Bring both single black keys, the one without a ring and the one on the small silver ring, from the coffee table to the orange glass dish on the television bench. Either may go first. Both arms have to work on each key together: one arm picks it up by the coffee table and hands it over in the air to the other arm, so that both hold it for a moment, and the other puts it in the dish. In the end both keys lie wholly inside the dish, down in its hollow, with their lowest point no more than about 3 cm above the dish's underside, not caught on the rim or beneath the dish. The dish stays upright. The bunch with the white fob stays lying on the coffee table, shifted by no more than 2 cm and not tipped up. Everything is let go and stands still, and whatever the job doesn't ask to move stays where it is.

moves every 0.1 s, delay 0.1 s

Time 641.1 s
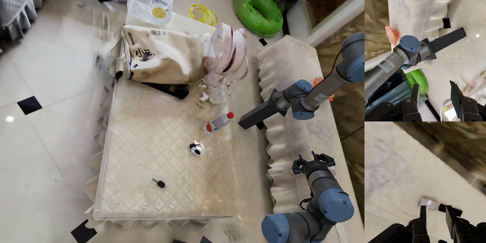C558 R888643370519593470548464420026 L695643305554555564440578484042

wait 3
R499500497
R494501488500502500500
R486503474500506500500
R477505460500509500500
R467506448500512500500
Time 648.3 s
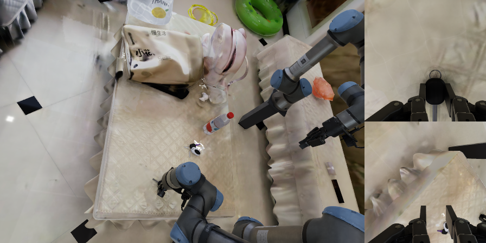C558 R711659320471591469438458434026 L572738281500600499453500412025

L530462508509505497490
L537465509511506496490
L531474508509506496490
L517488504505503498490
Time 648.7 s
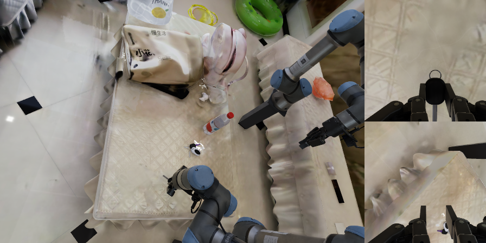C558 R711659320471591469438458434026 L583726283505599510448511415025

L507495502
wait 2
L503500504501500500490
L509497515504501502490
L518492532508503503490
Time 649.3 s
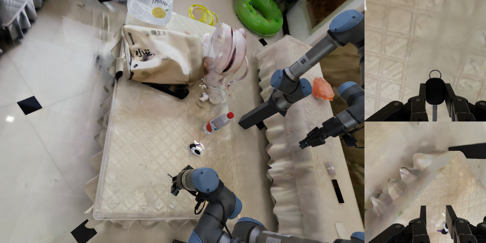C558 R711659320471591469438458434026 L585724286505599514447514416025

L531485548512505505490
L545479561516507504490
L562471569520508504490
L580465570523510501490
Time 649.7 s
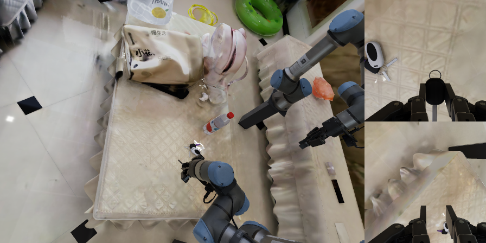C558 R711659320471591469438458434026 L597719302501596529441524423025

L599458566525512498490
L616453556526514495490
L629448541526516491490
L637445522525518488490
